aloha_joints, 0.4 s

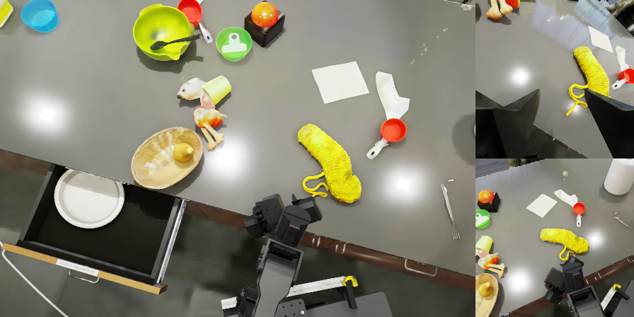R joints -33 53 50 -42 -7 -41, 245 -134 138, 66 -28 -70, 4 -91 40, 58. Camera 144 11 1011, 27 -6 -96, -22 -98 0
[-0.578, 0.929, 0.880, -0.732, -0.130, -0.719, 0.67]

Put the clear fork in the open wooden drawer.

[-0.976, 1.220, 0.997, -0.583, -0.214, -0.648, 0.67]
